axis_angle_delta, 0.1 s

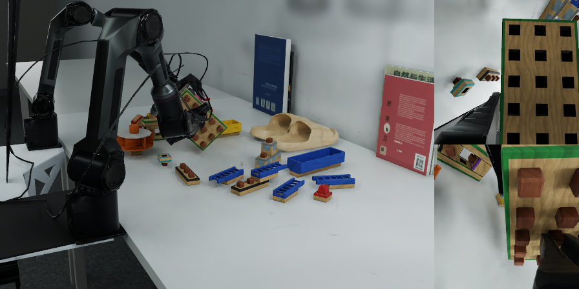R 337 -13 103, 61 76 -24, 64 -30 70, 13. L 341 48 127, 9 -89 -45, 65 -29 70, 99. Camera -200 -1169 451, 44 84 -30, 89 -46 1

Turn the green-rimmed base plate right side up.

right position: 0.7 -0.2 0.8; rotation: 0.14 0.83 -0.54 3.1; gripper: 0.0
left position: -0.1 1.3 1.1; rotation: 0.93 -0.28 0.25 0.6; gripper: 10.0
